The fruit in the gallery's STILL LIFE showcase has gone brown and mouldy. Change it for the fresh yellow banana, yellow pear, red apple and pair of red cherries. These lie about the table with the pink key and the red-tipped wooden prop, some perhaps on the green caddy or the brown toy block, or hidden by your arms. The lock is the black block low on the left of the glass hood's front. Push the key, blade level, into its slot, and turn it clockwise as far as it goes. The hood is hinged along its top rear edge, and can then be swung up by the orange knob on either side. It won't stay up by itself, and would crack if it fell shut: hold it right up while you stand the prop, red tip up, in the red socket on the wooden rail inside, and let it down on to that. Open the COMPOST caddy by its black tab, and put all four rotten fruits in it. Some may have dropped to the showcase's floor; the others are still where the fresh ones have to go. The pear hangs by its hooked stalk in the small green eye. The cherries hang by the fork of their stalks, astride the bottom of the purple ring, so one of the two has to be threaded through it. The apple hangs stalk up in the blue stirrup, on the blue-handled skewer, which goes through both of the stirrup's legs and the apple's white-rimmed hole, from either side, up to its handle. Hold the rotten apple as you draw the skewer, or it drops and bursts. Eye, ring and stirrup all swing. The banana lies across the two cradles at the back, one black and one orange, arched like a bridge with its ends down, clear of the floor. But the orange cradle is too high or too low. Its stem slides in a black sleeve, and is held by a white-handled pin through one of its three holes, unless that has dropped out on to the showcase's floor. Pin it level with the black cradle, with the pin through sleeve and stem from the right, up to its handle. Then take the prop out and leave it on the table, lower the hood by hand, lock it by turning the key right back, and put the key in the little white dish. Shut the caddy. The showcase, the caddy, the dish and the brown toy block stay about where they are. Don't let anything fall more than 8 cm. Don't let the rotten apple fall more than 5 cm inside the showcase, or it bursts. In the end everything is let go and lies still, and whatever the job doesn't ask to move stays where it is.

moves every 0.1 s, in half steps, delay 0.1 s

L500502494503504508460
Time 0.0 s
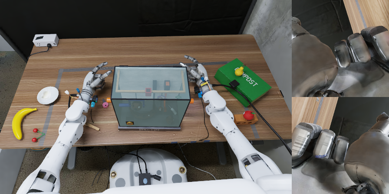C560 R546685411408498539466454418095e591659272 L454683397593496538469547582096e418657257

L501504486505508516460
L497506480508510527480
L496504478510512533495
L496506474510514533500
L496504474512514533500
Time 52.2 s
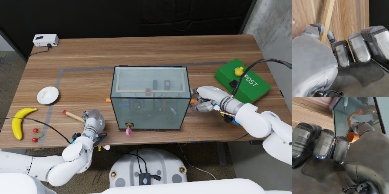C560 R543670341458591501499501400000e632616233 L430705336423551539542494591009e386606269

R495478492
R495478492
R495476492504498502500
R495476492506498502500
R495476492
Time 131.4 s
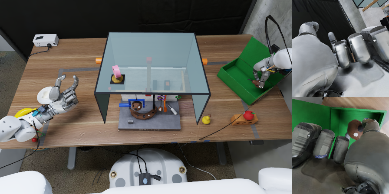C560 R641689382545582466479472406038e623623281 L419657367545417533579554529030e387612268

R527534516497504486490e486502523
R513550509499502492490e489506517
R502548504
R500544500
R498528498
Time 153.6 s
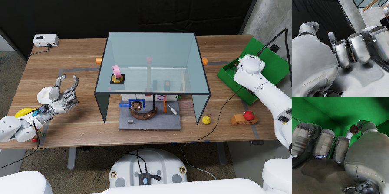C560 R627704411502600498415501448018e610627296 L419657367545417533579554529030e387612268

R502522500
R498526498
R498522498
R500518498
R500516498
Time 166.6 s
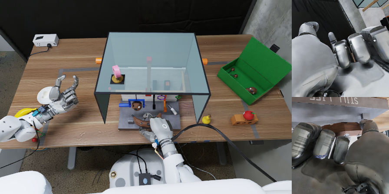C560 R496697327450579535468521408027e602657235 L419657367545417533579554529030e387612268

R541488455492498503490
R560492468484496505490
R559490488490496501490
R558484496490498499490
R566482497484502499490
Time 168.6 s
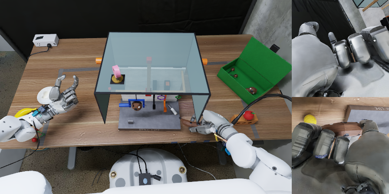C560 R550684325458591501459481411027e631618225 L419657367545417533579554529030e387612268

R552486532492508497490
R567480547494510496490
R541482537498506498490
R539484539498506498490
R547488543494506498490
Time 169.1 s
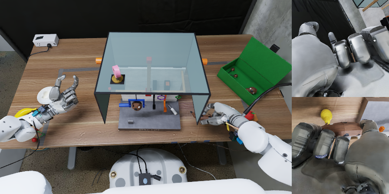C560 R561683331459591496454475415027e631617226 L419657367545417533579554529030e387612268

R562484557494508496490
R539484541498506498490
R537486543498506498490
R543490547494506498490
R558486560494510496490
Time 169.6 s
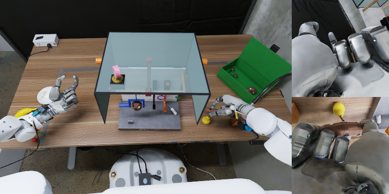C560 R573683341460591491448469420027e632616233 L419657367545417533579554529030e387612268

R535484543498506498490
R533486542498506498490
R541492547496506500490
R554490560496508498490
R533490540498506498490
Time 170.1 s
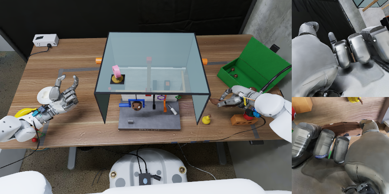C560 R583682350460591489443466425027e633614242 L419657367545417533579554529030e387612268

R531490542498506498490
R541496549494508500490
R552494562494510498490e498494554
R533490544498506498490e495508536
R529488548500506498490
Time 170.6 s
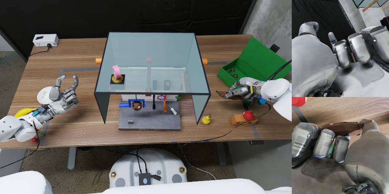C560 R594683360460591486438462432027e634611252 L419657367545417533579554529030e387612268

R538492557496508498490
R550492564496510498490
R535484549500506498490e494512534
R533486550500506498490e490530533
R532494556498510502490
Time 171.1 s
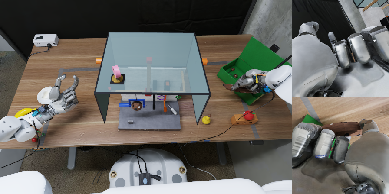C560 R603683371460590484433460438027e632610262 L419657367545417533579554529030e387612268

R546492565498512500490
R529482550500506498490
R527484550500506500490e483524537
R536492557500508500490e479530547
R542498563498512502490
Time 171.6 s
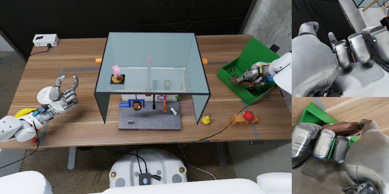C560 R613684382460590484428458445027e629614272 L419657367545417533579554529030e387612268

R523494546500506502490
R527490548500506500490
R536496555498508500490
R544500563498512500490
R523492548500508500490
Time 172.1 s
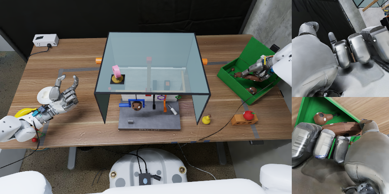C560 R624687394458589484423456454027e623618284 L419657367545417533579554529030e387612268

R515508537500506502490
R521528538500504500490
R514546525
R501544514
R496540504
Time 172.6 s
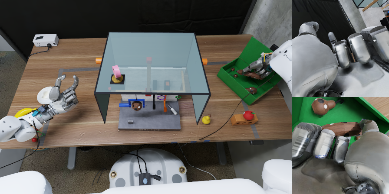C560 R628694401457589485421455457027e617620292 L419657367545417533579554529030e387612268

R498524500
R498520502
R498518504
R498520502
R498516502
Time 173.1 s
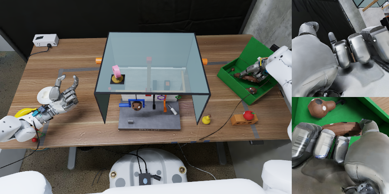C560 R628701400457589485421455457027e615623293 L419657367545417533579554529030e387612268

R498514502
R496514504
R496514504
R498512504
R498506502
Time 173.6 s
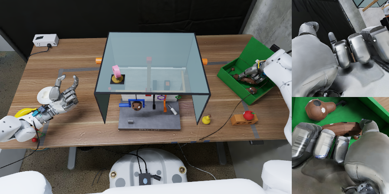C560 R628704401457589485422455457027e614624294 L419657367545417533579554529030e387612268

R498504500
hold
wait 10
R498502500500500500518
R498502500500500500518
R498502500500500502515
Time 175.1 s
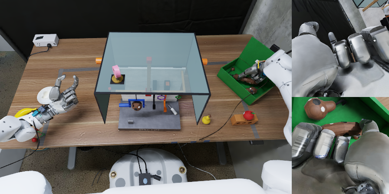C560 R628705400457589485422455457037e614624294 L419657367545417533579554529030e387612268

R502496502
R502494504
R500492504
R500494502
hold
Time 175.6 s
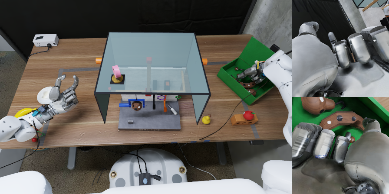C560 R627705401457589485422455457039e614624294 L419657367545417533579554529030e387612268

hold
hold
hold
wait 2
R500476500500500500488
R500450500500500498488
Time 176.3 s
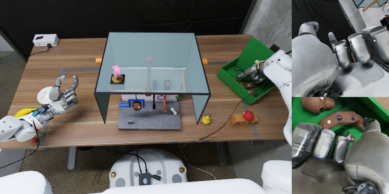C560 R627704400456589485422454457035e615623293 L419657367545417533579554529030e387612268

R502418504
R500400506
R486430503509488489500
R472468498515480481500
R463506483513478481500
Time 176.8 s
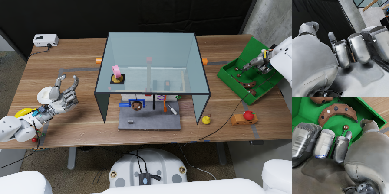C560 R624686401464593488422463449029e620619289 L419657367545417533579554529030e387612268

R471518480509482485500
R477518482507486486500
R487512489505492492500
R491510491504492494500
R492506493507492492500
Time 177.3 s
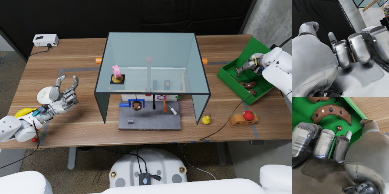C560 R619688399474596491425475438029e623620282 L419657367545417533579554529030e387612268

R487508491505492492500
R485510491505492492500
R486508493507492492500
R490506493504492494500
R494506496
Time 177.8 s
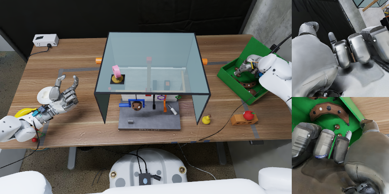C560 R616689397480598495428482433029e625621278 L419657367545417533579554529030e387612268

R500502498e496510498
hold
R496504500
R498504500
R500502500
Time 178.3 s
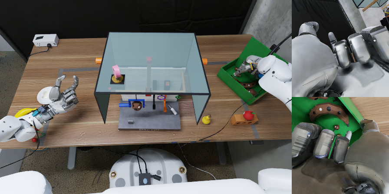C560 R616689397481598495429483432029e625622277 L419657367545417533579554529030e387612268

hold
hold
hold
hold
R504498504502500496500e500500502
